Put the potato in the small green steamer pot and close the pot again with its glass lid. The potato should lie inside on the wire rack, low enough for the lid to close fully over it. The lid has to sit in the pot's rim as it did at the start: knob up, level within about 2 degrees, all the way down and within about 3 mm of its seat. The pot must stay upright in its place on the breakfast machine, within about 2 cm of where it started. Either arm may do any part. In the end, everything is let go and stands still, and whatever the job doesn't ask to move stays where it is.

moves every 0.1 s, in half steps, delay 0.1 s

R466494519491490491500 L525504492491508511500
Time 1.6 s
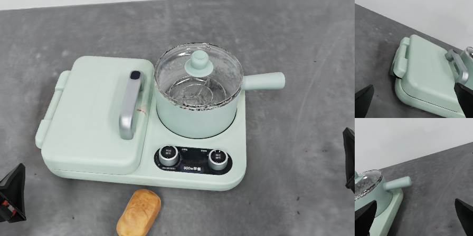C552 R567606326475517595592534518086 L437618315518524595587451496086

R434486540484480480500 L552510483482518520500
R408472559481474470500 L571514475472524533500
R398464570482472464500 L577518472468526541500
R388464573478470464500 L581518470465528545500
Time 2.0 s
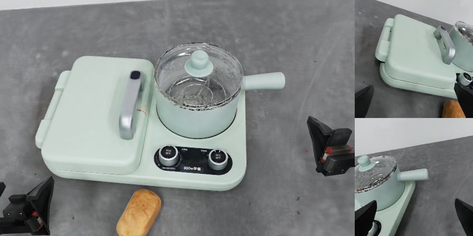C552 R550604335463536585592523531086 L452620310530542586592465485086

R388470571476468463500 L581518472465526545500
R388478569474468461500 L583522474468526543500
R387486567472466461500 L585526474468526543500
R391506567473468465500 L586540487468526541500
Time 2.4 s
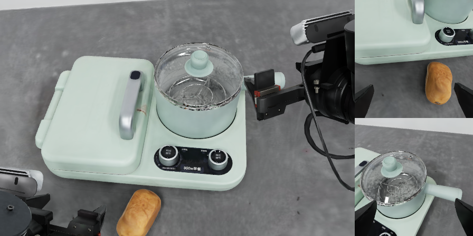C552 R528597349458558570588508546086 L470625305530568566595487470086

R399522568477470470500 L587552497470526537500
R428542557482482478500 L563558510479518526500
R449544545491490487500 L542554520488512515500
R475530524497496494500 L520528518497506506500
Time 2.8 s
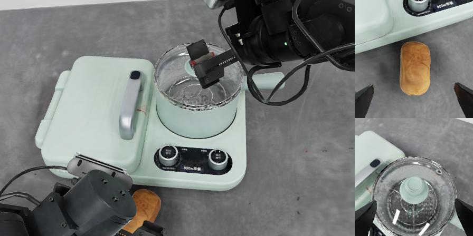C552 R513603360459572556582502557086 L482636305523583551592499460086

R489512513 L509506511
R495498506 L503496506
R495500506 L500498504
R497502506
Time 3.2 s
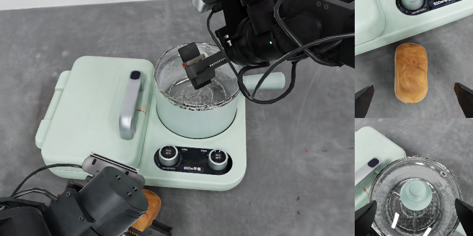C552 R512605361459572556582502558086 L483636306524583551591499458086

R498502504
R498502504
hold
hold
hold
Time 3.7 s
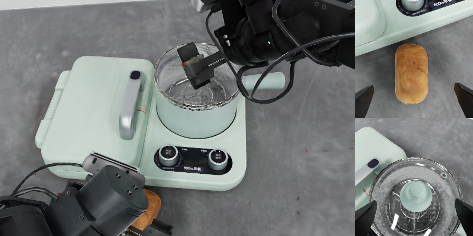C552 R511605362459572556582501558086 L483636307524583551591499458086

hold
R493514511500498500461 L502522516498500500485
R488528521498498500461 L505542533498502500485
R483536524498498500474 L511548535500502500491
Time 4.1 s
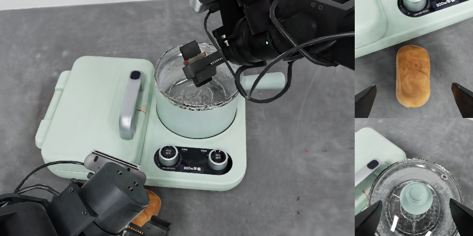C552 R510607363459573555581501559055 L483640310523583550591499459073

R485530525500500500492 L515546528
R488520521 L514534520
R492514517 L511526515
R497506510500500500460 L505514507500502498460
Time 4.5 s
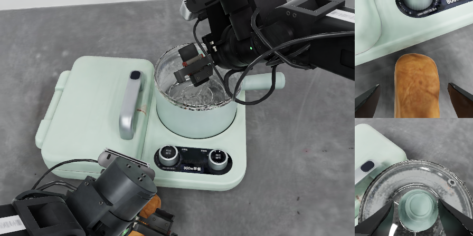C552 R508612367459573555581501559048 L485646314523583551591500459072

R500502504500500500460 L502508500498502498460
R502500502500502500466 L500504496498502498460
R500500500500500502472 L500504496498500500460
R500500500500500502472 L500504496500500500461
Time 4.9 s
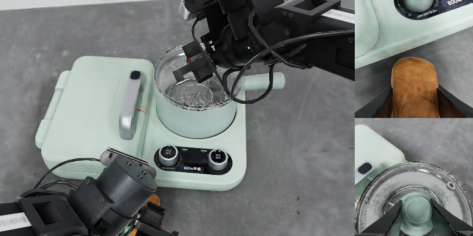C552 R508613368459573555581501558029 L486647315524583550591499458039

R500500500500500500472 L500504496500500500461
L500504498500500500461
hold
hold
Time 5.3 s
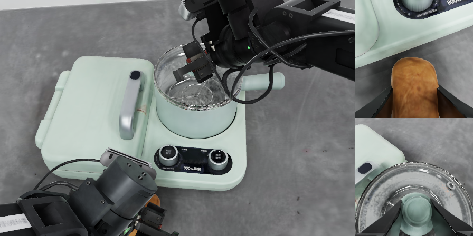C552 R508613368459573555581501558029 L486647315524583551591500458039

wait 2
R500490500 L500466498
R500480500 L498432496
R500456500 L512396525500506498490
R500434502 L523384553500510500490
R527432491502504502490 L529382571500512502490
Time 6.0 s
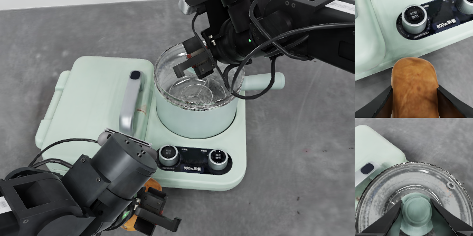C552 R508607368460574554581501559029 L488631318526583549590498456039

R557444476502508502490 L530382577502512502490
R594472461500514500490 L532394578498514504490
R609488457502516500490 L534404584498514504490
R615500453502516498490 L540428599498512504490
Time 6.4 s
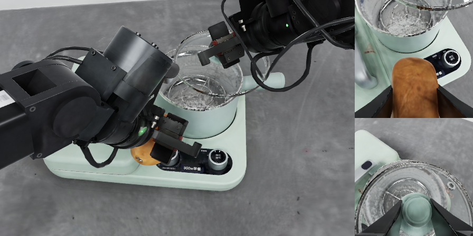C552 R522601361463574556585502553029 L496610335530582548587498450039

R613498455504516500490 L545446609498512504490
R609494457504516500490 L547476613498512504490
R605496456504514500490 L547494613500512502490
R584496462504510500490 L539504590500510502490
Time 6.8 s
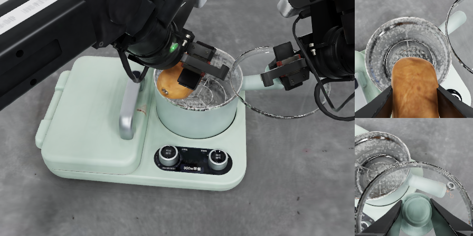C552 R541602353469573560590502544029 L505603355531583547584498446039

R567496471502508500490 L529506571498508502490
R534494485 L515502534498506502490
R511492495 L501504510
R498492500
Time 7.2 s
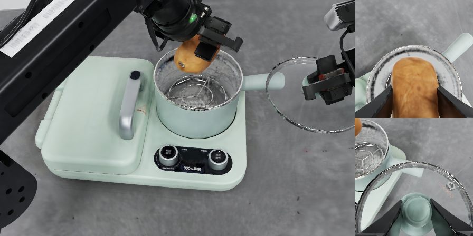C552 R553603348472574561592502539029 L510604366532584544582499443039

R500490502 L500496502
R500490502 L500496502
R500490502 L500496502
R500492502 L500498504
R500492502
